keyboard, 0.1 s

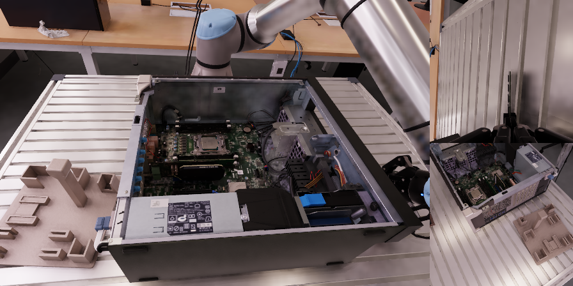R 448 475 364, -15 65 75, 13 76 -63, 3. Camera 474, 5 72 69, 100 -7 0

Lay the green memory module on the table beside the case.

> s3 z11
